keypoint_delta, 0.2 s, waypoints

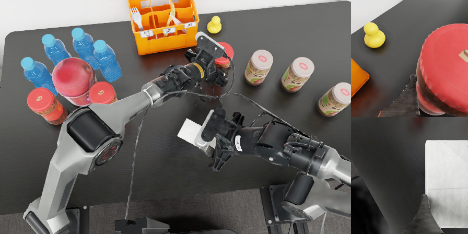R 72 746 204, -47 85 25, 46 0 89, 49. L 112 815 459, 55 62 56, 72 -1 -69, 69. Camera 895, -1 94 34, 100 1 0

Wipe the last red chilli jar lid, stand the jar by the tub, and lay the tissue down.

R500500500507500514493500486 L497490498489497513514498490
